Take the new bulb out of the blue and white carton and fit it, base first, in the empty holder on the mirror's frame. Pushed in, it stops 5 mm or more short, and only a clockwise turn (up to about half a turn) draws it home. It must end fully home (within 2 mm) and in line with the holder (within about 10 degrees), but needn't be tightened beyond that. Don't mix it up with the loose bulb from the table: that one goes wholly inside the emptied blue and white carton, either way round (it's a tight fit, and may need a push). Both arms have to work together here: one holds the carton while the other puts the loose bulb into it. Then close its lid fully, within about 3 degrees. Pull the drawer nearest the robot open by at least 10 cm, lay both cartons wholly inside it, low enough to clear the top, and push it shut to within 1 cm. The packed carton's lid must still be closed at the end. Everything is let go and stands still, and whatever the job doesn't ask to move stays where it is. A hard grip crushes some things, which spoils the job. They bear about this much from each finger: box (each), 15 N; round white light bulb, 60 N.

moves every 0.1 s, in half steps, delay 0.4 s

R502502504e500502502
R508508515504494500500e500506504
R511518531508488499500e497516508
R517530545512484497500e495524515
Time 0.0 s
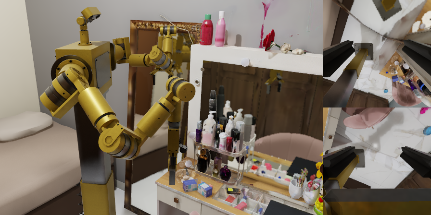C520 R512667493500600499492499400092e472615463 L500641735499600501600501491092e506589685

R520540560516478496500e494532519
R521548572518474496500e492536525
R523554586522472496500e489542529
R522560596523470494500e485548534
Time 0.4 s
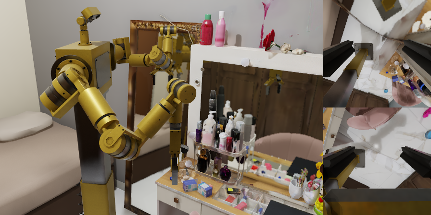C520 R514669497501600502499502400092e472617464 L500641735499600501600501491092e506589685

R519564605525468491500e480552536
R517566611527468489500e476554539
R515568613527470489500e470556541
R512570615529470487500e464558546
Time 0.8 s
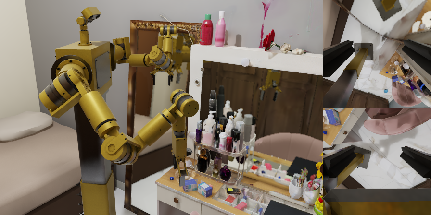C520 R520680513504599517521516403092e470624469 L500641735499600501600501491092e506589685

R510570616528472483500e458560546
R507572612526476481500e450558547
R505570606524480480500e446556548
R500572599522484480500e442554548
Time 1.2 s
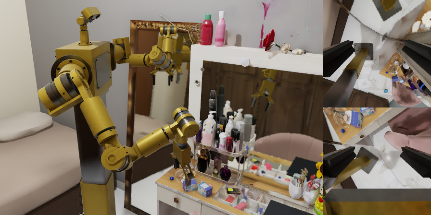C520 R525693536506593537547530417092e464635477 L500641735499600501600501491092e506589685

R495574589520486478500e439550548
R492574579516488478500e435546549
R487578570512492479500e435540549
R486578560510496479500e432536547
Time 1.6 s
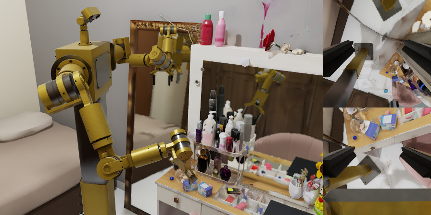C520 R528707558513583554567533433092e455647486 L500641735499600501600501491092e506589685

R479578546506498481500e432530547
R475578535502500482500e434524545
R473576527498500484500e436520543
R468576519497502486500e442514540
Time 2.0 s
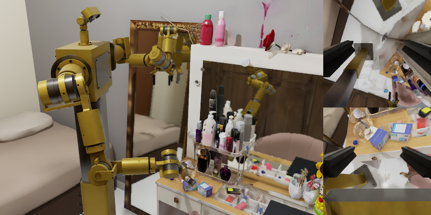C520 R529722574523574564578525443092e442655496 L500641735499600501600501491092e506589685

R467570513495502488500e445510536
R463566508493502493500e451508531
R466556503493502493500e457504528
R468548501493502495500e462504524
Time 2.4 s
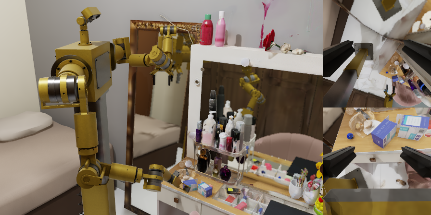C520 R525737580533569564582512445092e429660504 L500641735499600501600501491092e506589685

R472540501496502496500e470502519
R480528500496502496500e479500514
R488518497e487500507
R494506501e496500504
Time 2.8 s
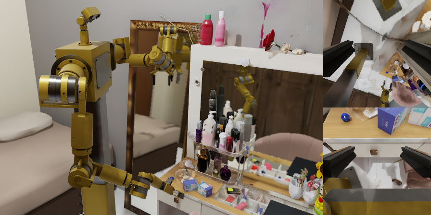C520 R519750581539570560583502444092e419662510 L500641735499600501600501491092e506589685

hold
hold
hold
hold
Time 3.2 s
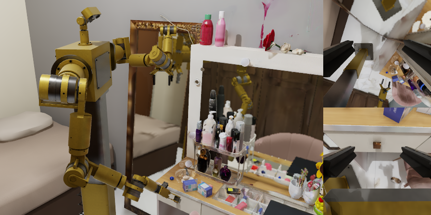C520 R516755581541570558582499443092e415662513 L500641735499600501600501491092e506589685

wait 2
R506506503e508500503
R515518513e523498514
R525532526502500500500e541494524
R528540535e552492533
R522542536e554488535
R513536533e545488530
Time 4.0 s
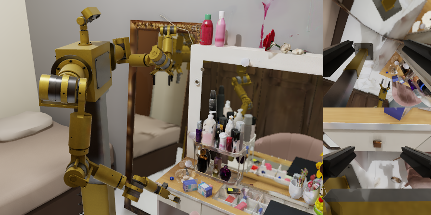C520 R516757581541571558582499443092e416662514 L500641735499600501600501491092e506589685

R508522521e530492519
R505506510e513496509
R500500504
hold
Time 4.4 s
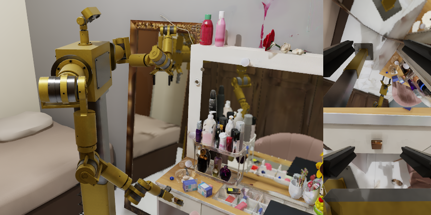C520 R520765587541570558582499443092e425660519 L500641735499600501600501491092e506589685

hold
hold
hold
R500500500498500500460
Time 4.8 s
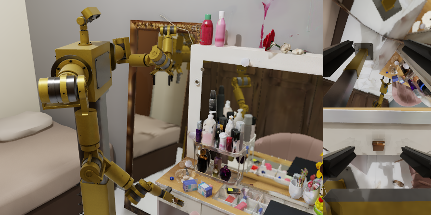C520 R521767589541570558582500443092e429659521 L500641735499600501600501491092e506589685

R500500500498500500460
R500500500500500500460
R500500500500500500460
R500500500500500500467
R500500500500500500480
R500500498500500500488
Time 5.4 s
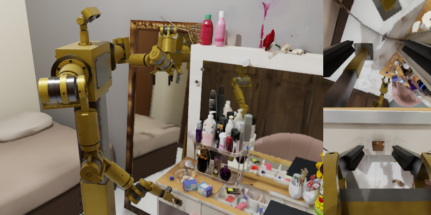C520 R521767589541571558582499443054e428659521 L500641735499600501600501491092e506589685

R500498498500500500488
R500500498500500500488
hold
hold
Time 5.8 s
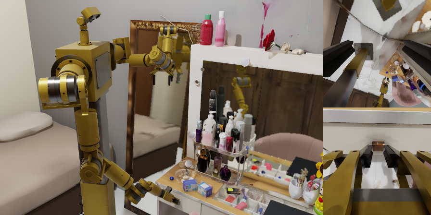C520 R521767589541570558582499443025e428660521 L500641735499600501600501491092e506589685

hold
hold
R493502493e492502499
R484502478e477506494
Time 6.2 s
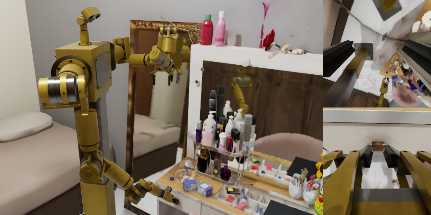C520 R521767588541570558582499443025e428660521 L500641735499600501600501491092e506589685

R481502474e473506493
R488502485e485504495
R496502496
hold
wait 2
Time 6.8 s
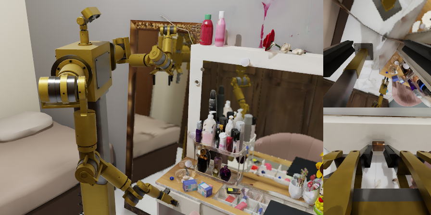C520 R518767585541570558582499443025e425660520 L500641735499600501600501491092e506589685

R493500489e490502499
R470500459504502502490e465506493
R439502416506502501490e437510488
R413506376e416510484
R399506355498502502490e410506481
R402506363494502501490e420502482
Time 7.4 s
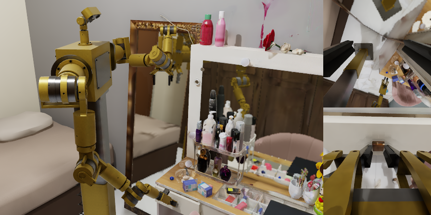C520 R517767583541570558582500443025e422661520 L500641735499600501600501491092e506589685

R430504404494502501490e444498487
R466504459e475498494
R493502489
hold
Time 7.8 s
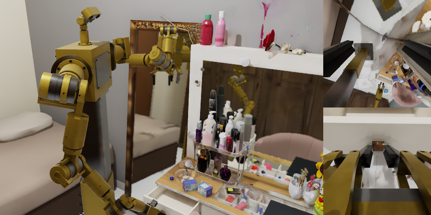C520 R500767558540570559582500443025e408662517 L500641735499600501600501491092e506589685

hold
hold
R498500500500500500540
R500500500500500500540
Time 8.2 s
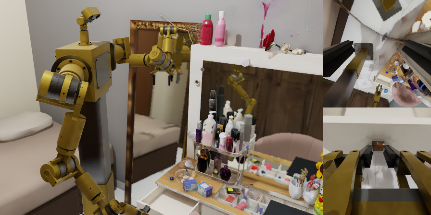C520 R494767550541571558582499443025e402662515 L500641735499600501600501491092e506589685

R500500500500500500540
R500500500500500500530
R500500500500500500516
R500500500500500500507
hold
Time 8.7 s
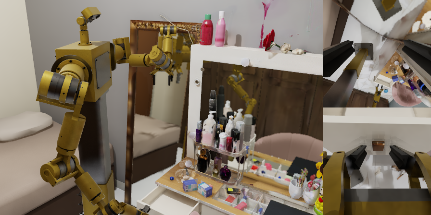C520 R494767550541571558582499443059e402662515 L500641735499600501600501491092e506589685

hold
hold
hold
hold
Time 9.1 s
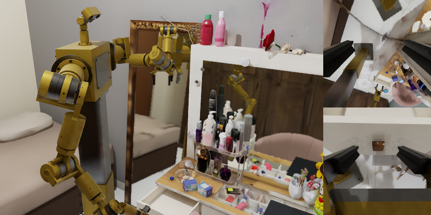C520 R494767550541571558582499443082e402662515 L500641735499600501600501491092e506589685

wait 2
R500500498498498500500e500500496
R501496490494496501500e495500488
R504490478488494501500e490500477
R503486470484492502500e482498464
R505478467480490500500e479498454
R505470471478488498500e477494446
R504458480477488494500e474492440
R501450490479488492500e474488438
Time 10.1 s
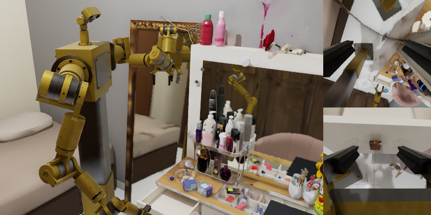C520 R494766547539574555583498444082e401662512 L500641735499600501600501491092e506589685

R496444502481488492500e476486436
R493438515485490489500e478484438
R489436527489490489500e480482442
R481442534493492491500e483484449
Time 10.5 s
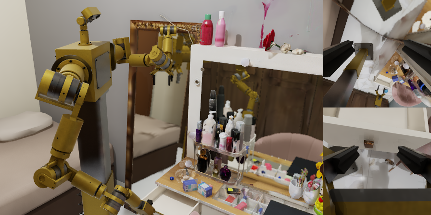C520 R496758543537581546586489451082e396661501 L500641735499600501600501491092e506589685

R481446534497494490500e486484457
R481458528499494494500e489486467
R485476516e496492478
R495490507e497496490
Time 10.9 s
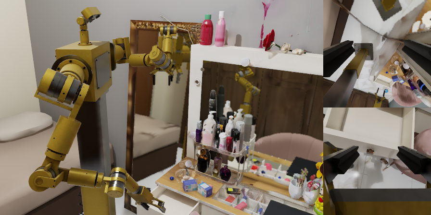C520 R495745547540582541587479456082e392658490 L500641735499600501600501491092e506589685

hold
hold
hold
hold
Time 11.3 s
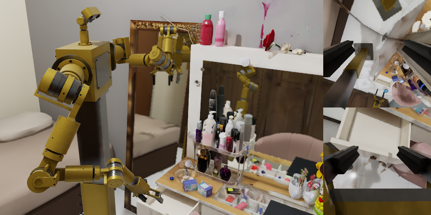C520 R492738551542581541588475459082e390656484 L500641735499600501600501491092e506589685

R502502502e500500500
R505506506502504502500e504502504
R507508513505510506500e511506511
R512512521505512508500e520510518
R517514530505514510500e531514525
R522516538505518514500e537516530
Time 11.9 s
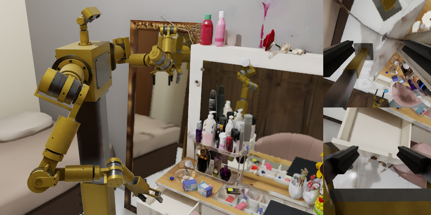C520 R492738552542581541588476459082e391656484 L500641735499600501600501491092e506589685

R527514546507522513500e544516536
R533512551507522513500e548514539
R533512553507524513500e555512543
R540504558507526511500e559510544
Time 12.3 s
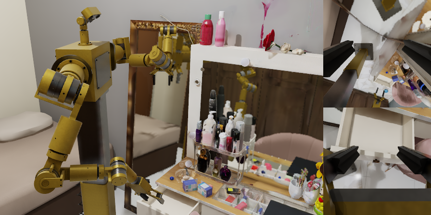C520 R494742556540583540584484449082e395658488 L500641735499600501600501491092e506589685

R540502560505524512500e563508548
R546496562503524510500e567504550
R550488561503526508500e569500549
R554480559503524506500e567496550
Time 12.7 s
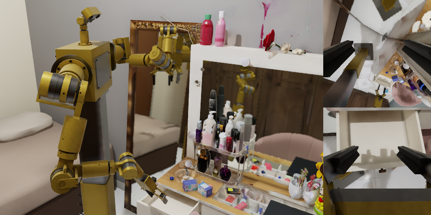C520 R499745565538585536574496433082e405661496 L500641735499600501600501491092e506589685

R558476555502524502500e567492550
R559470550500524498500e565488546
R559466544500522496500e563484544
R562460542499522494500e561482544
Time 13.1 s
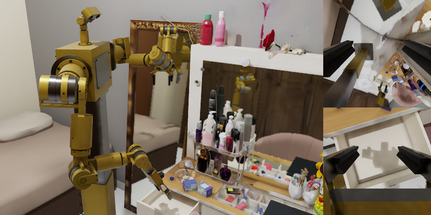C520 R508745576538587531559503419082e418661505 L500641735499600501600501491092e506589685

R562458534499520494500e556480541
R560454532499518492500e550480537
R555458525499518490500e543480530
R549460523501514490500e535482525
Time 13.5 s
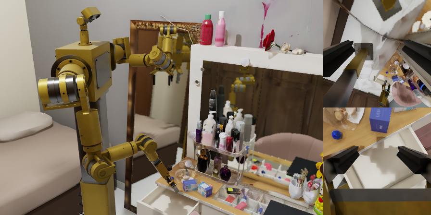C520 R519740585543587523542503409082e430659514 L500641735499600501600501491092e506589685

R540464516501510492500e526486520
R529472511499508494500e520488514
R519484506500504496500e513492509
R509492505e504498502
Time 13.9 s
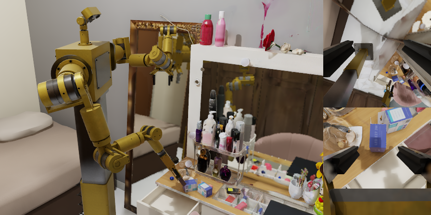C520 R530733590551585516528501404082e440655521 L500641735499600501600501491092e506589685

hold
hold
hold
hold
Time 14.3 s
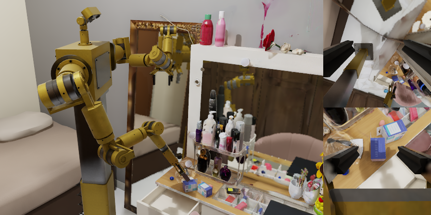C520 R535728592554583514524500403082e444653524 L500641735499600501600501491092e506589685

R504508502e502500502
R517530504e509494505
R527554507500498500500e517490510
R529564505e521486514
R524558502e521486514
R514538501e515490509
R506516501e506496503
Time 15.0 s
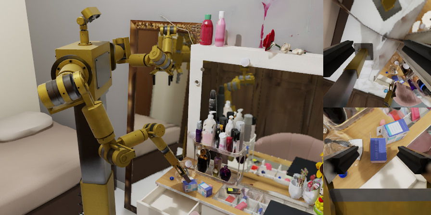C520 R538732593555583514524500403082e445652525 L500641735499600501600501491092e506589685

hold
hold
hold
hold
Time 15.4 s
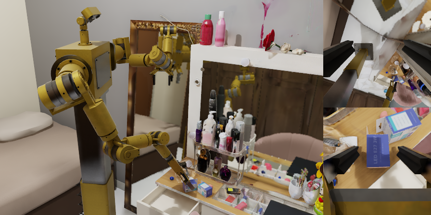C520 R542742593554583514525500403082e448650527 L500641735499600501600501491092e506589685

R500498500500498500474
R500500500500498500474
R502500498500500500482
hold
hold
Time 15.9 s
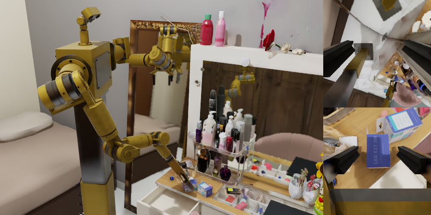C520 R542743593554583514525500403078e449650528 L500641735499600501600501491092e506589685

hold
hold
hold
hold
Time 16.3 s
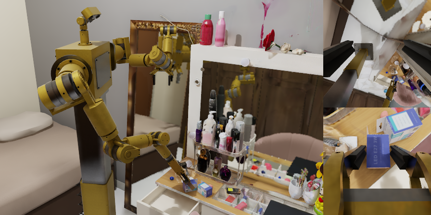C520 R542743593554583514525500403054e449650527 L500641735499600501600501491092e506589685

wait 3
R500500500500500500495
R500500500500500500495
R500500500500500500494
R498500500500500500494
R498500500500500500494
R500500500500500500495
hold
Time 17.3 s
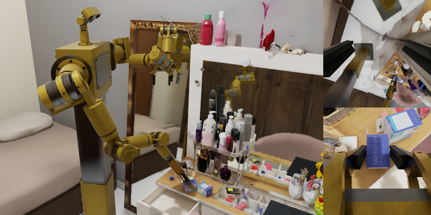C520 R542743593554583514525500403049e449650527 L500641735499600501600501491092e506589685

hold
R500500500500500500507
hold
hold
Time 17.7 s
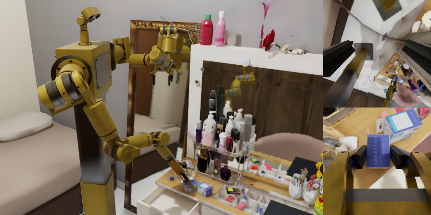C520 R542742593554583514525500403046e449650527 L500641735499600501600501491092e506589685

hold
R500492500e496502500
R496470500e492504497
R492444501e489508491
R488434499e487510489
R488438497e487508491
R491458495e489506493
R496482498e496504496
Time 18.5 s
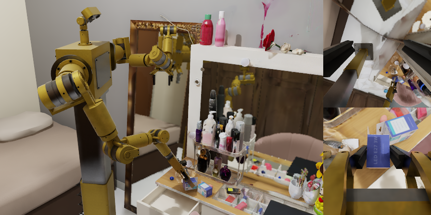C520 R542738593554583514525500403046e448650527 L500641735499600501600501491092e506589685

hold
hold
hold
hold
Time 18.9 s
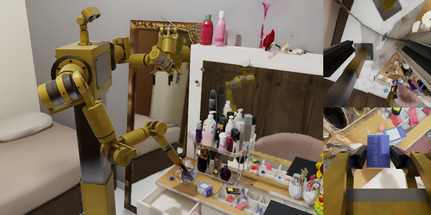C520 R540727592554583514525500403046e446652525 L500641735499600501600501491092e506589685

R503498506500498498500e502500498
R506488520501492494500e509498489
R508474539503484490500e520494478
R507466554505478485500e531490469
R502462560504472483500e538484458
R488468560502466484500e545480449
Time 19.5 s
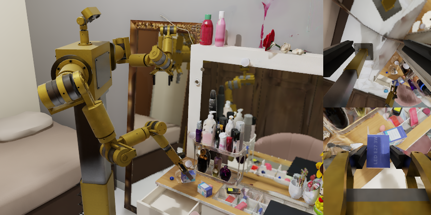C520 R539727594555582515527500404046e447652524 L500641735499600501600501491092e506589685

R475478553503464486500e551474443
R459494536501464490500e554466436
R447512513497464492500e556460432
R439528488494464497500e553454430
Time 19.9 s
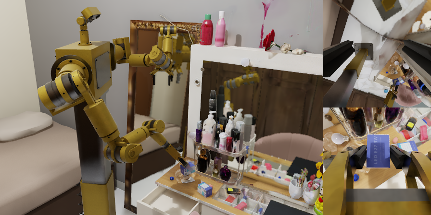C520 R539721606559576528544500410046e453649518 L500641735499600501600501491092e506589685

R434542460492468501500e549450429
R436550438490474505500e545446431
R438556420489478507500e540446436
R447552409489484509500e532448440
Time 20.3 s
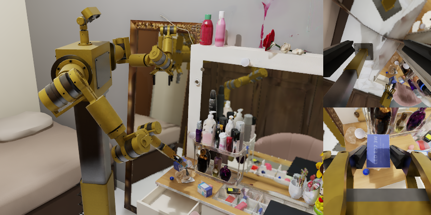C520 R527721614553572545566498425046e463642505 L500641735499600501600501491092e506589685

R454546404489488511500e525452447
R465536413491492509500e520458458
R477528430492496505500e513468471
R488516459494498503500e508482483
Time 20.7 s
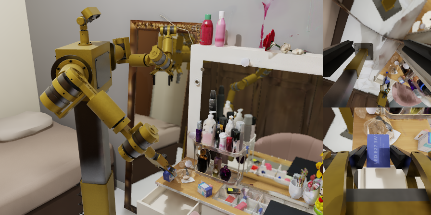C520 R512732602540577549579498439046e471632492 L500641735499600501600501491092e506589685

R496504484e503494494
hold
hold
hold
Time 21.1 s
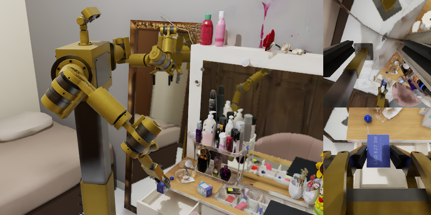C520 R505739586533582546582500443046e475625484 L500641735499600501600501491092e506589685

hold
R500512500e501502506
R500544500500502502500e500510524
R498578500e500520544
R496594502e498526559
R494592503e494528561
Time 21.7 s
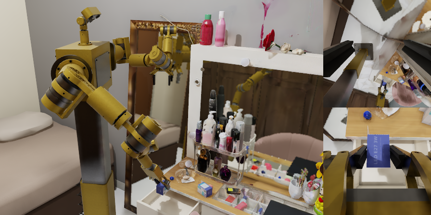C520 R504739585532583546582500443046e475625484 L500641735499600501600501491092e506589685

R494574503e493524555
R494546505500496498500e496514539
R494518505e498506518
R496504502
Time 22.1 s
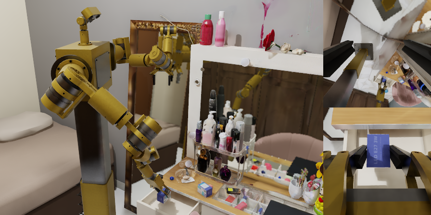C520 R505754585532583546581501442046e475628492 L500641735499600501600501491092e506589685

hold
hold
hold
R498500500500500500539
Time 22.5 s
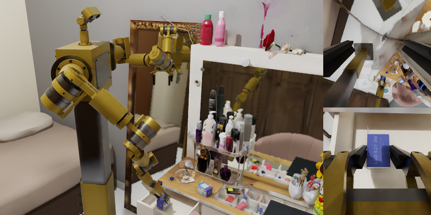C520 R504762586532583546582500443046e475630498 L500641735499600501600501491092e506589685

R500500500500500500539
R500500502500500502529
R500500500500500500509
hold
hold
